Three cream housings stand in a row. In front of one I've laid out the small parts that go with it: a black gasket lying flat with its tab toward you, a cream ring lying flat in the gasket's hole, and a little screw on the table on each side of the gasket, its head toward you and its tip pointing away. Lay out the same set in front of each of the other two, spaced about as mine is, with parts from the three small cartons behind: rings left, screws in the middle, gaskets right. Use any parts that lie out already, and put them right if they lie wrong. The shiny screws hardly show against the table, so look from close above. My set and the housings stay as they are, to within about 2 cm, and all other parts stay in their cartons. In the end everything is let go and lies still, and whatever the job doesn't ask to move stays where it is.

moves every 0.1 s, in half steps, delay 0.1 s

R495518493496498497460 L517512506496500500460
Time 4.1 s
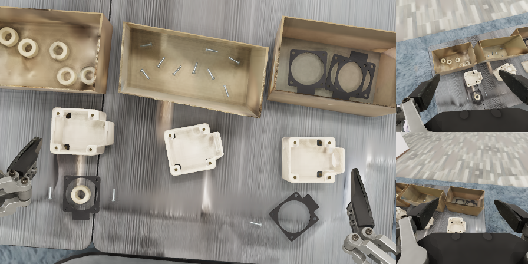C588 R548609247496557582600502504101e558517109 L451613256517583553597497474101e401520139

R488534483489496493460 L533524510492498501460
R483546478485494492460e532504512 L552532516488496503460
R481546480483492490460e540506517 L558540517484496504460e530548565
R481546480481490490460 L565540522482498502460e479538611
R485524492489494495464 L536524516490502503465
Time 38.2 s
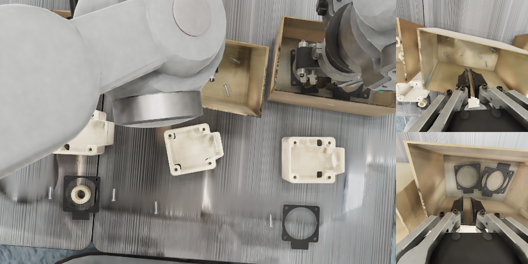C588 R538659270499599486600500491015e569512230 L495650270504600500599496511005e427526230

L506496497
hold
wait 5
R497502504504498500500 L507480493500506500500
R491504511508498501500 L514460486500510500500
R489504509508496503500 L529448472500520500500
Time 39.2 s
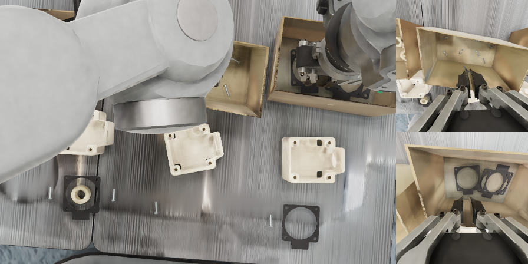C588 R538659271499599488600500492015e569512230 L496647268503600500600497507005e426525230

R491502505508496501500 L533448458500530500500
R494502501 L526466467500522498500
R490502501506498501500 L519492459500524498500
R493504505510496501500 L513510444500530502500
R494502499506496501500 L512510452500522500500
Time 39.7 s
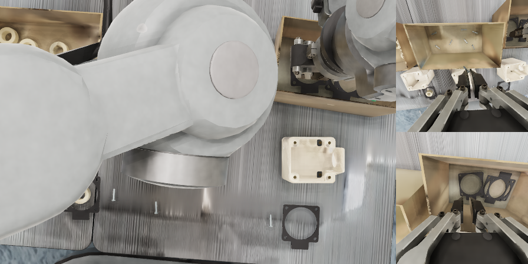C588 R537660273498600495600501493015e571512230 L501640259503600499599497485005e423524231

R490502497506498501500 L514518452500520500500
R490504503508498501500 L514528448500526500500e515498508
R492504497506496501500 L513528444498524500500e515496510
R493506495506496501500 L506532453500522502500
R494508497508496501500 L508538453500526502500
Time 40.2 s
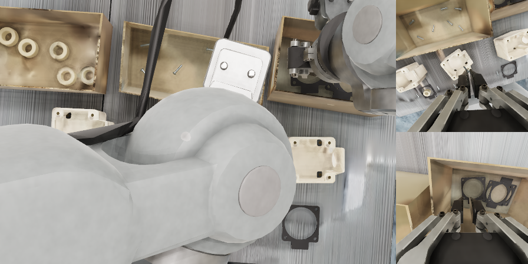C588 R536660275498600502600503495015e573511229 L504645246502600498594497465005e425524231

R491506495508496501500 L510538446498524500500
R491506495508496501500 L510540446498522500500
R491508495508496501500 L508546447500522502500
R491508495508496501500 L509548442500524502500e538508495
R491508495510496501500 L507554445498522500500e539508493
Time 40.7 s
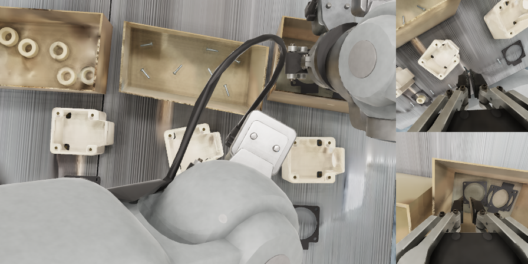C588 R535661276497599511600503498015e575512227 L506655234502600497584497446005e432527229

R491510495510496501500 L505556457500520500500
R491510491506496501500 L500550466500514502500
R493510493506498501500 L500544468500510502500
R496512497508498501500 L503542477500508502500
R495510491 L501530488
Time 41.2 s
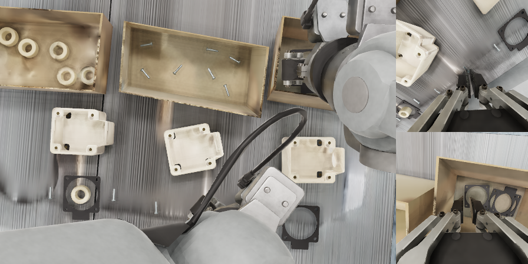C588 R534663277496598519600504501015e575513226 L508667224501600496576497435005e440529226

R497506490 L500518498
R498502496 L498510504
R498502496 L502504500
R498502496 L502500500500500498514
R498502496 L504500500500500498509
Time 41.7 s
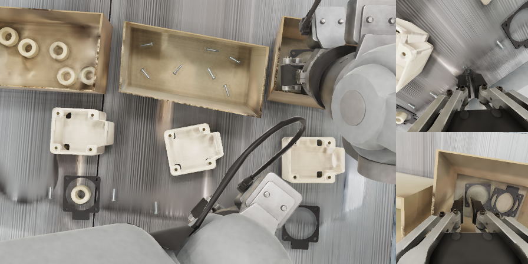C588 R534663277496598520600504501015e575514225 L507670223500600496575497434005e443530224

Re503508490 L502492502502500500505
Re505508489 L502482504
L493462511500500498524
L481446524502498498524
L470442538504498498517
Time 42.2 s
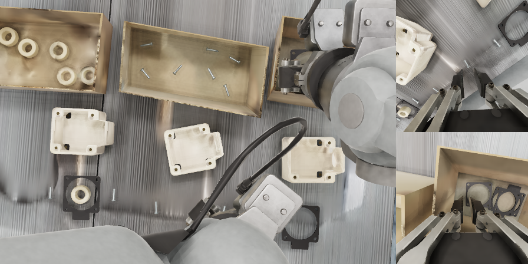C588 R534664276496598520600504501015e576515224 L506665224500600497575498434026e438529226

L474444535502498496505
L470448538502496496500
L483466526
L479472529502498498500e473472529
L470468536502496498500e466464534
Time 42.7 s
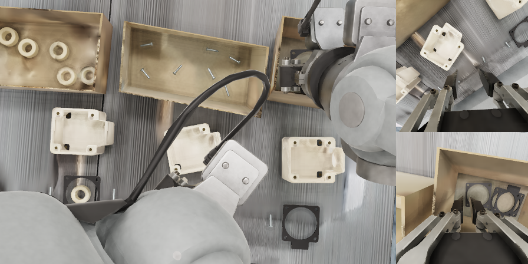C588 R534664276496598520600504502015e576515224 L498655232501600499577498436037e426523232

L454464556506496497500
L472478534
L473480529502498498500
L466476538502498498500e468466522
L452474556506496497500e461456527
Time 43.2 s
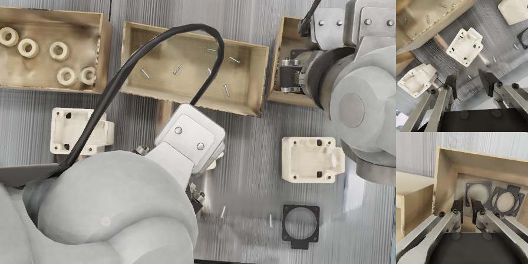C588 R534664276496598520600504502015e576515224 L489648241503600501578498438037e416516238

L472482538
L472484532502498498500
L465480541502496498500
Re503506492 L449478559506494499500
Re503506492 L472484538
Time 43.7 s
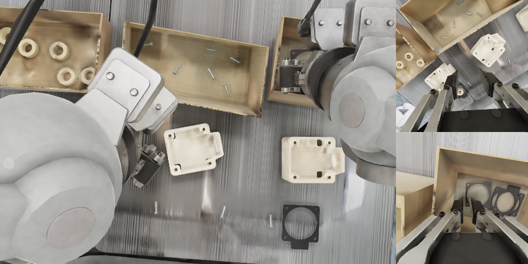C588 R534664276496598520600504502015e576515224 L479643252505600505581499441037e408508242

L476488535502498498500e484470514
L467486544503496496500e480466517
L447484563506494497500
L464490539
L468498538504498500500
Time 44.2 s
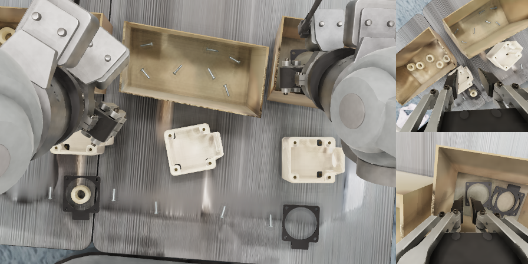C588 R534664276496598520600504501015e576516223 L470640263507599508583499444037e402501244

L459506545504496498500
L441508560504494500500
L459504541
L466518534504496500500
L464536533504498498500
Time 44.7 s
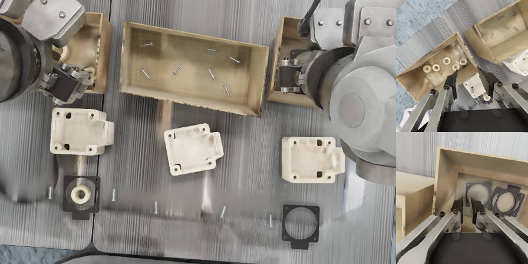C588 R534664276496598520600504502015e576516223 L461641273508599510584499446037e399498244

L449548542504496500500
L469530526
L478534519502498500500
L486542514
L477546511502498500500
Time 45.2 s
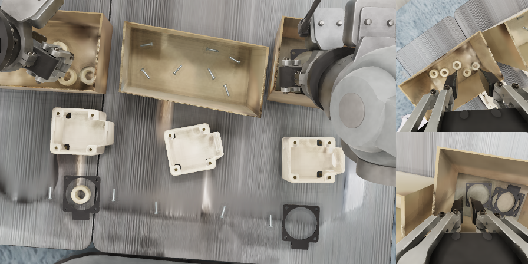C588 R534664276496598520600504502015e576516223 L454650279510599513585498447037e401501243

L479538513
Re503506492 L487530508
Re503506492 L491524507
L493520507502498500500
L495516505
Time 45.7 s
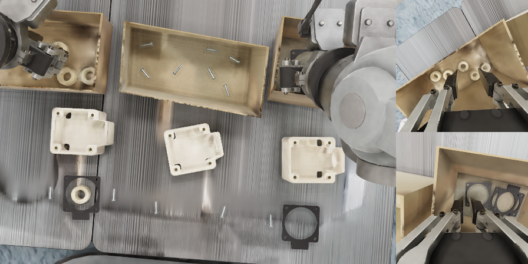C588 R534664276496598520600504501015e577516222 L451658281510599514586499448037e405506241

L496514502
L498512504
L498512504
L496514502
L498510502
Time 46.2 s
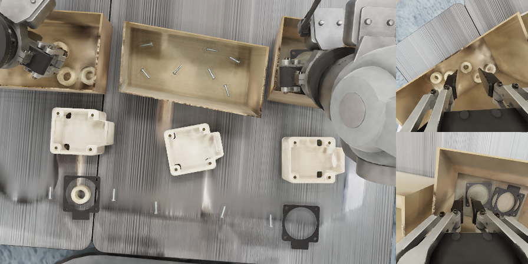C588 R534664276496598520600504502015e577516222 L449661282510599514586499449037e407508241

L498504500
L502502502
hold
hold
hold
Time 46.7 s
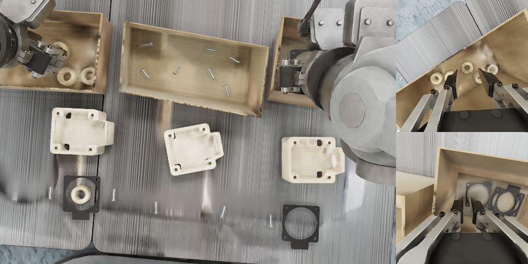C588 R534664276496598520600504502015e576517222 L449662282509599514586499449037e408510240

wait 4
R500510502 L502512500
R499520506500498498500 L504526502
R497522506 L502530502
R497518504 L497528504
R502514502 L495518505
R498510502 L494512503
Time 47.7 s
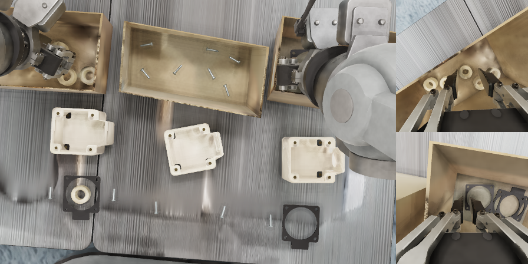C588 R534668277497598520600503502015e572519221 L451668283510598514586499449037e413513239

R496506502 L496506502
R496502500
R496502498500500502485 L500500500500498500477
R498502498500500502485e501508492 L500498500500498500477
R498502500500500500492 L500492498500498500484
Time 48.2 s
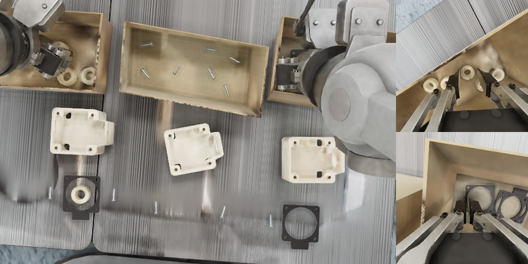C588 R534669277496598520600503502005e571520221 L450669283509599514586499449028e414514239

L500486498500500498491
R502494500 L496464497500500500491
R502490498 L496450497500500500491
R500488500 L501450494
R496492502 L505470495
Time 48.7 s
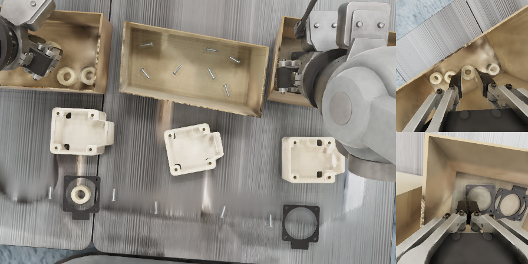C588 R534668276497598520600503502002e572520220 L449662282509599514586499449025e408510240

R498484502 L504488498e485498494
R502476500 Le493504493
R500472500
R492476501
R492480503e519498490
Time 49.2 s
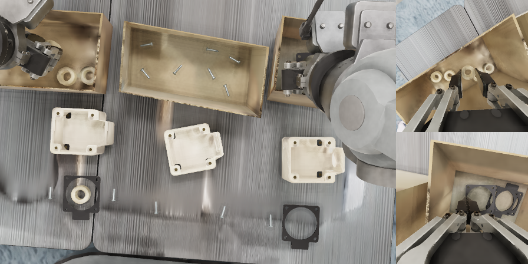C588 R535664275497598520600503502002e577517221 L450660282510598514586499449025e405508240

R495482505e517500490
R498486500
R496486497
R496484502
R497488508
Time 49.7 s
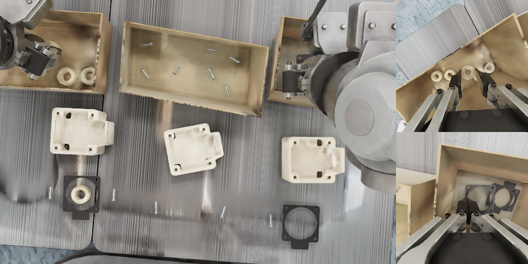C588 R534661274497598520600503502002e580516219 L449660282510598514586499449025e405508240

R497492508
R499496506
R499496506
R499496508
R499496508
R500496504
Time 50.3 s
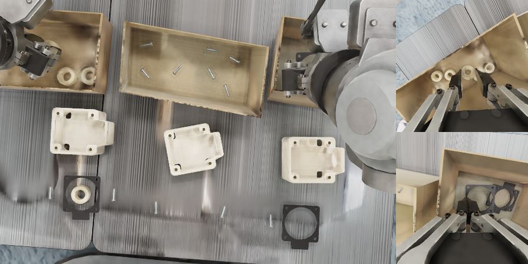C588 R534660275496598520600503502002e581516219 L449660282510598514586499449025e405508240

hold
hold
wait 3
R493478509
R488456516
R476438521
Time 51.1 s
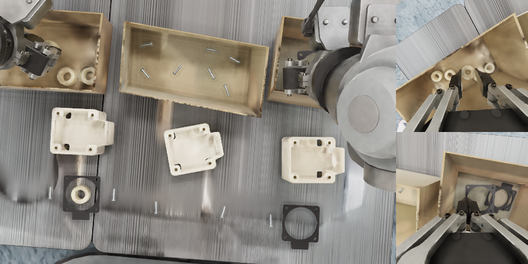C588 R534657276497598520600503502002e583515220 L449660282510598514586499449025e405508240

R470432516
R467436510
R462446486498500502498
R457454465496500502498e520498485
R452460455494500503498e516504482
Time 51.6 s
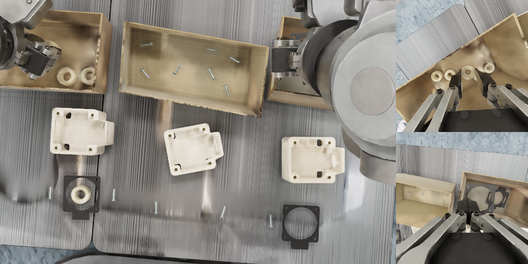C588 R528642276497598519600502502002e588509221 L449660282510599514586499449025e405508240

R453476445494502503498
R454492435494502503498
R459500428492502503498
R463506428492502503498
R463510430494502503498
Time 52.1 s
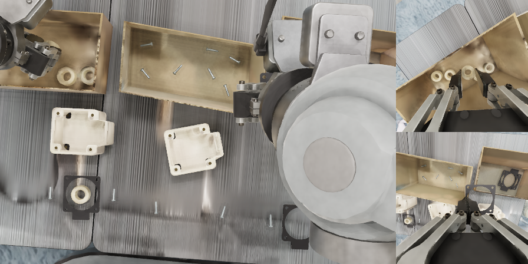C588 R518638263497599515600504500002e589512217 L449660282510599514586499449025e405508240

R463514428494500501498
R461520426492500501498e484532472
R459524428492500501498e482536470
R462526432492502501498
R462530438494502503498
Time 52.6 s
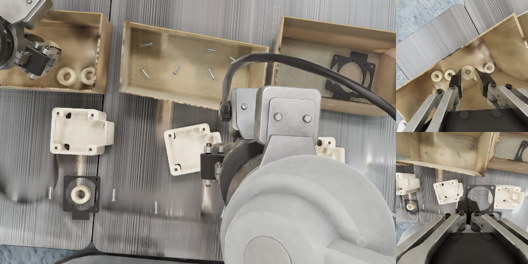C588 R510642247496599510600504498002e586518212 L449660282510599514586499449025e405508240

R467536442494502501498
R468540437494502501498
R463544444494502501498
R466550450494502499498
R464552456494502501498
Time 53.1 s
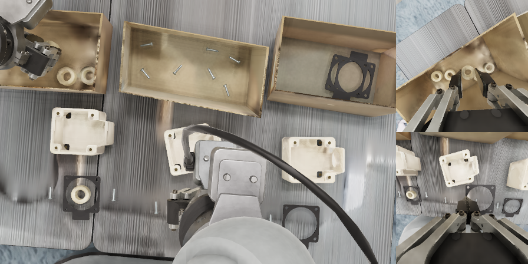C588 R501651234496600506600505496002e579525208 L449660282510599514586499449025e405508240

R467558462e450534472
R470564467496500498498e444536469
R470556471
R478546483
R484544488498502498498
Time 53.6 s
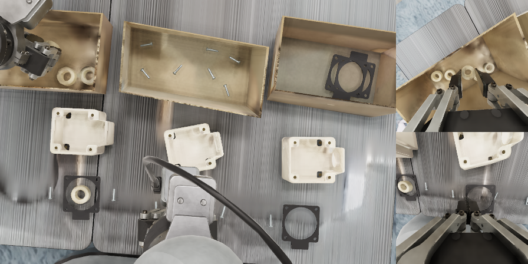C588 R492664226495600503600505496002e566532203 L449660282510599514586499449025e405508240

R491532489
R497520492
R503512496
R499506494
R497504494498500502518e498506486
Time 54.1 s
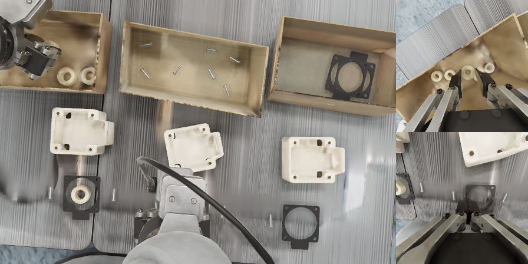C588 R491669225496600502600504495002e561534202 L449660282510599514586499449025e405508240

R497504494500500502518e500506486
R501496494500502500514
R502486496500500500505
R500466500
R500450502
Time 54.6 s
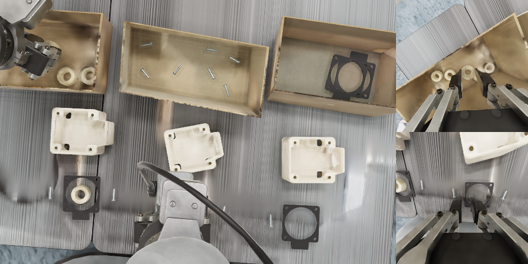C588 R491668224496600502600504495019e563534201 L449660282510599514586499449025e405508240

R501446524500500502494
R502448546500498502494e527490507
R510450565502498502495e524488511 L508486497
R510452563 L515470492
R512450563502498500500 L525460493
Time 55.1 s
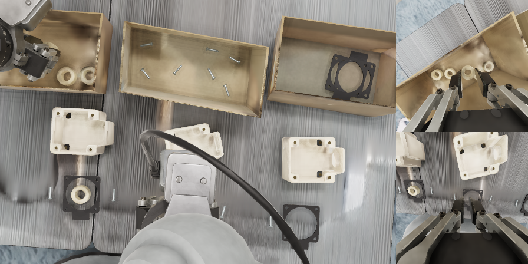C588 R493656232496600501600504496014e570531203 L449658281509599514586499449025e404507240

R505466542 L522472497
R509458557504496502500 L537452486
R519444574504494502500 L547424474
R523442592506496501500 L566426462
R518454580504496500500e513482521 L565448456
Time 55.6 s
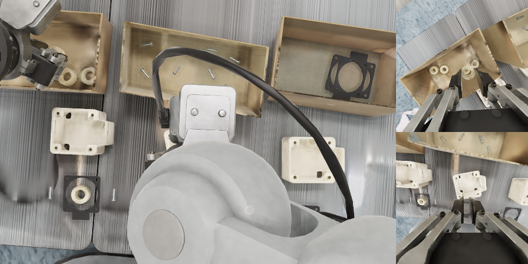C588 R497644246496600503600504500013e575526210 L456646277508599514586500450025e398501241

R516462567502496500500e508484519 L554462449
R510476549 L534476468
R516496550504498500500 L534492462e499514488
R519510554502494500500 L534504450
R522512568504494500500 L546510432
